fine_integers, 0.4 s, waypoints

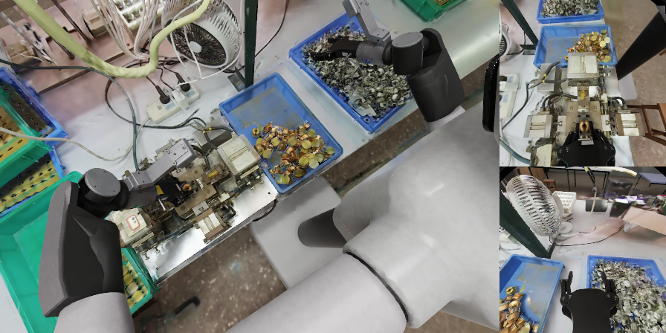R 466 -229 129, 80 10 -59, 14 -99 2, 70. L 328 342 86, 2 -44 -90, -100 -2 -1, 24. Camera 110 279 736, 26 -17 -95, -55 -83 0
46640,-22860,12904,-27529,-2109,-13957,7040,32813,34210,8573,19948,-19546,4691,2390

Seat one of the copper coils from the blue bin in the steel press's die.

46640,-22860,12904,-27529,-2108,-13957,7040,32755,34218,8008,19852,-19641,4762,1328
